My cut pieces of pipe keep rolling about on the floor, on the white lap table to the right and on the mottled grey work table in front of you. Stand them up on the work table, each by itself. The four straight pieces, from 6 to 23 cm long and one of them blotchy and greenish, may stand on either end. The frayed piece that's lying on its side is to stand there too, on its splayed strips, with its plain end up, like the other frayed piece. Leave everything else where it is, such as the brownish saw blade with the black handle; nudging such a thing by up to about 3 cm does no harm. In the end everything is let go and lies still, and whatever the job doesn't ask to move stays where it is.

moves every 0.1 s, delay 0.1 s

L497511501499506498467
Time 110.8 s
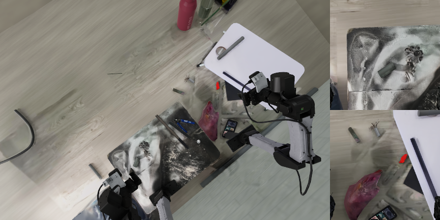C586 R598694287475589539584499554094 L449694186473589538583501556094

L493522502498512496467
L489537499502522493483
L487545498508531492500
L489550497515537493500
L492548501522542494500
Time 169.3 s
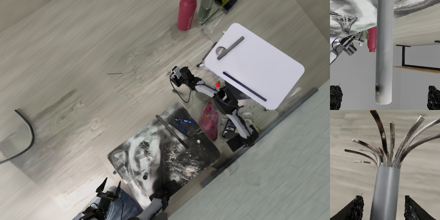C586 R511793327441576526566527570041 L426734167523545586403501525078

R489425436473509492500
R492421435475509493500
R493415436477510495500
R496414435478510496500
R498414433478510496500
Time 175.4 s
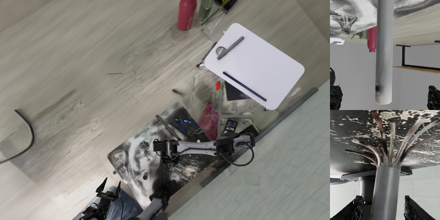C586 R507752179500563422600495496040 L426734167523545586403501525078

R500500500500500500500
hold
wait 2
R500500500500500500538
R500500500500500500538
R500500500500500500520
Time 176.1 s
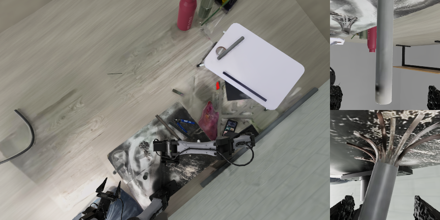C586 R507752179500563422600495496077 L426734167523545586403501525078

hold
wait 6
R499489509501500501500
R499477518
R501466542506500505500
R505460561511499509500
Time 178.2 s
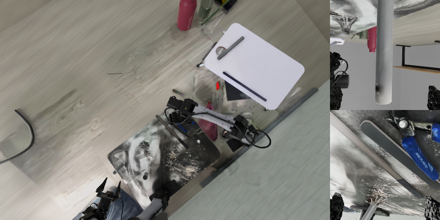C586 R519748249479588457596526506077 L426734167523545586403501525078

R510496592536488522500
R508497593537487521500
R505500594538487521500
R502502594539487521500
R500506594540487521500
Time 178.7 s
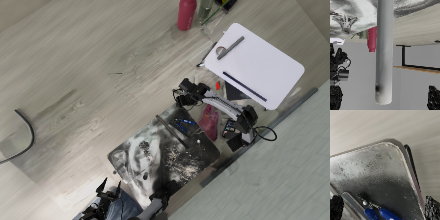C586 R527757280466592480589538523077 L426734167523545586403501525078

R498509594541487520500
R497518590542487520500
R498529586542486518500
R503548571541485515500
R506559560541484513500
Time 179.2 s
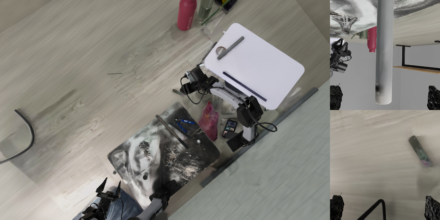C586 R533772307449586506577542548077 L426734167523545586403501525078

R506562540542482512500
R502557529543480513500
R494549513546479514500
R488543503548478514500
R480533496546480514500
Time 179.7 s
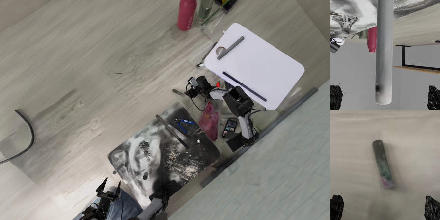C586 R544809306442579519562528573077 L426734167523545586403501525078

R473523495544482514500
R466507505538487514500
R466496516532492513500
R472482526526497511500
R476472532522500510500
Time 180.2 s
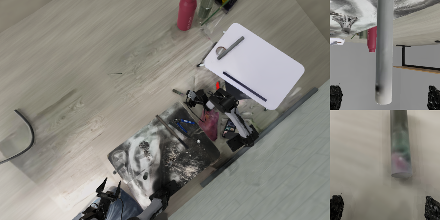C586 R541827297432569525545512588077 L426734167523545586403501525078

R481470528518501508500
R485474523515501506500
R486477521514502505500
R487478521513502505500
R487478521513502505500
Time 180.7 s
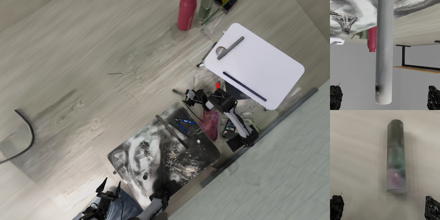C586 R539825299430566528545509589077 L426734167523545586403501525078

R487478520513501505500
R487478520513501505500
R487478520513502505500
R487478520512502505500
R487479519512502505500
R487479519512502505500
R487479519512502505500
R487479519512502505500
R487479519512502505500
R487479519512502505500
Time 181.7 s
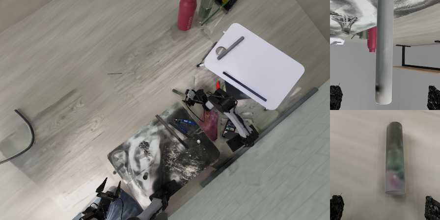C586 R539825300430565529545508589077 L426734167523545586403501525078

R488481517511501504500
R491484513508500504500
R494488509506500503500
R496490506504500502500
R496491506504500502500
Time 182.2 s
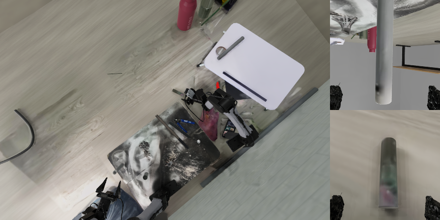C586 R537822303428561534545503589077 L426734167523545586403501525078

R496491505503500502500
R496491505503500502500
R496491505503500502500
R495494506503500502495
R493496508504500502495
R492499508503500502494
R493503506503500502494
R496509503501500500494
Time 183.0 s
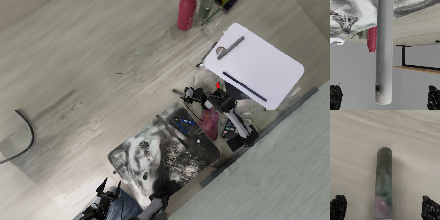C586 R534820306427558536545501589069 L426734167523545586403501525078

R498512500500500500495
R499510499
R499510500
R498511500
R497512501
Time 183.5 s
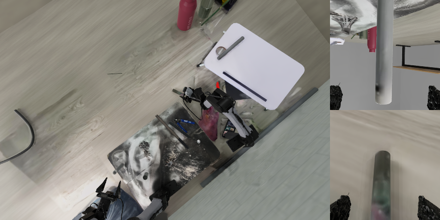C586 R532823307427557537545501589065 L426734167523545586403501525078

R497513500500501499500
R498514499
R498515499
R500513499
R500513499
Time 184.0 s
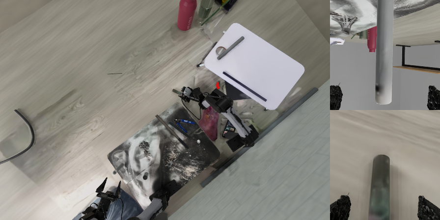C586 R530825309426556538545499589065 L426734167523545586403501525078

R501515498
R500517497497500498500
R501519497497500498500
R501519496497500498500
R501520496496501497500
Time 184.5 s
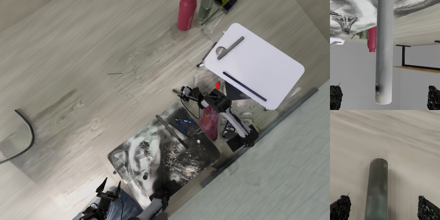C586 R528827310426554539545498589065 L426734167523545586403501525078

R501519495496500497500
R504519494495501496500
R507520492494501496500
R510521490494501495500
R511522489493501494500
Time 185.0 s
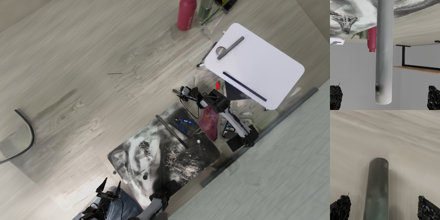C586 R528829310426555538545498589065 L426734167523545586403501525078

R511522489493501494500
R511522489493501494500
R511521489493501495500
R512522488493501494500
R512522488493501494500
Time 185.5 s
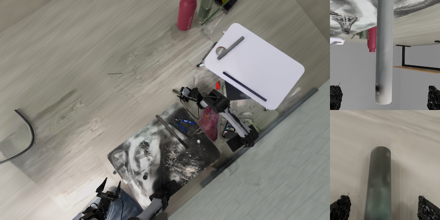C586 R529831309427558537545499589065 L426734167523545586403501525078

R513522487493501494500
R513523487493501494500
R514524486493501493500
R514524485492501493500
R500500500500500500500
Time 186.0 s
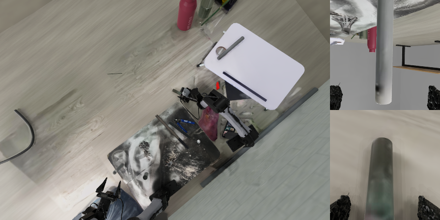C586 R530833308428559537545500589065 L426734167523545586403501525078

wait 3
R500501499500500500460
R501501499500500500460
R501501500500500500460
R501501499500500500475
R501501500500500500477
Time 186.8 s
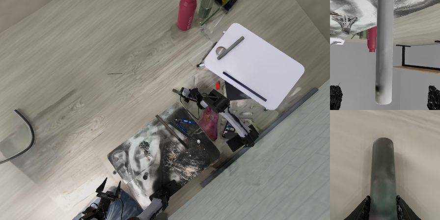C586 R530833308428559537545500589024 L426734167523545586403501525078

R501501499500500500477
R501501499500500500477
R503488500499500500490
R506474501
R501457520492504500490
R492441544487508501490
R479427563481512503490
R473422568476515504490
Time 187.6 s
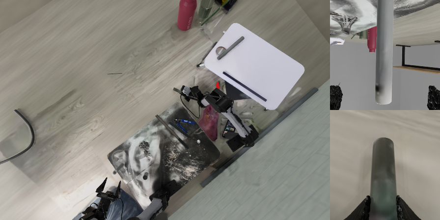C586 R529822317431563536551506586024 L426734167523545586403501525078

R470425543469515502490
R470433515463515498490
R471440482460515494490
R469440462460515492490
R474438443462514490490
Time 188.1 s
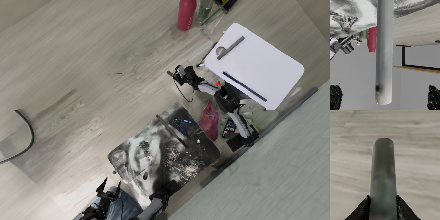C586 R513794331435570529565531570024 L426734167523545586403501525078

R480434438465515490490
R493432435468516489490
R501431436470517489490
R507431434472517490490
R508432432473516490490
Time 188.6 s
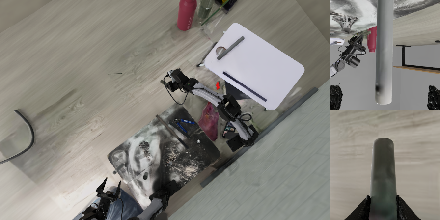C586 R503773307445583509576545547024 L426734167523545586403501525078

R509433429474516490490
R508433427475515490490
R511435423475515490490
R513437421475515489490
R516441418475515488490
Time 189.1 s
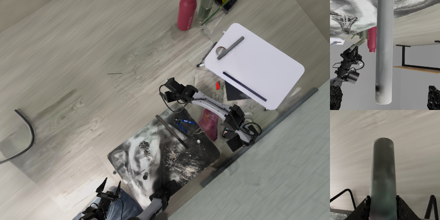C586 R500753280454588494585546524024 L426734167523545586403501525078

R517445416474515488490
R520453411473515486490
R522458409472515484490
R524465407471515482490
R525471407470515480490
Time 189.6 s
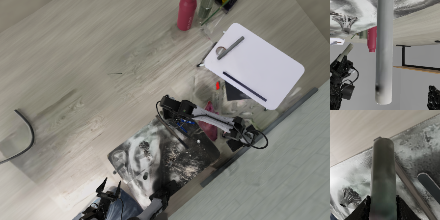C586 R499741248464590477593538502024 L426734167523545586403501525078

R526478407470515478490
R524481408470515476490
R523492417472514476490
R522502426474513476490
R521516449480511478490
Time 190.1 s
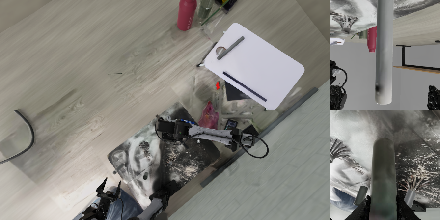C586 R501737214476586454597518483024 L426734167523545586403501525078

R521528468484509480490
R517524484489507484490
R512516492492505489490
R509508495494504492490
R510507496494503492490
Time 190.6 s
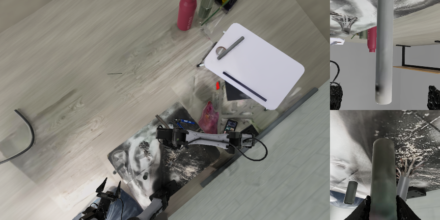C586 R504742207483584448597506477024 L426734167523545586403501525078

R512507496495502492490
R513507497495502492490
R513507497495502492490
R513507497495502491490
R513506496495502492490
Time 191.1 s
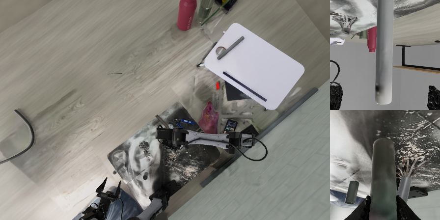C586 R504743207483584448597506477024 L426734167523545586403501525078

R512506496495502492490
R512506497495502492490
R512506497495502492490
R512506497495502492490
R512506497495502492490
R512506497495502492490
R512506496495502492490
R511506496495502493490
R510506498497501493490
R509504499497501494490
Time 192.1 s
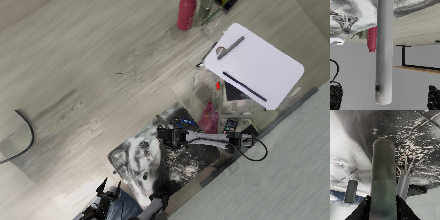C586 R505743206484583446597503476024 L426734167523545586403501525078

R508503499498501495490
R508503499498501495490
R508503500498501495490
R508503500498501495490
R508503500498501495490
R508503500498501495490
R508506500499501494490
R509509500499501494490
R509512500500501493490
R509513500500501493490
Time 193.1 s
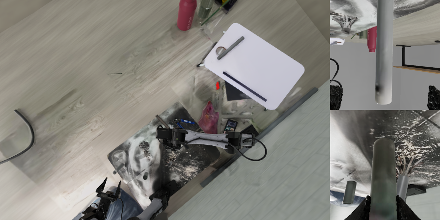C586 R505744206485582445597501476024 L426734167523545586403501525078

R508512500500501494490
R508513500501501494490
R508513500501501495490
R506514501502501495490
R505514501502500496490
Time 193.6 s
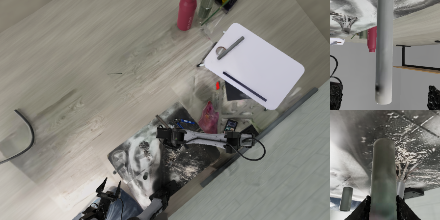C586 R507748206489583445597496475024 L426734167523545586403501525078

R502512501503500497490
R503513502503500497490
R504514504504500496490
R505515505504501496490
R505515506505501496490
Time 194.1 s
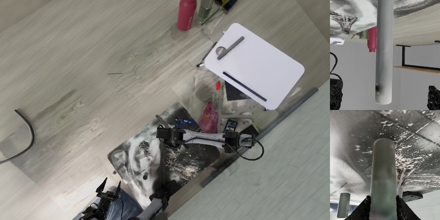C586 R508750206491583445596494474024 L426734167523545586403501525078

R500500500500500500490
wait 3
R500501499500500500540
R500501499500500500540
R500500500500500500540
R500501500500500500517
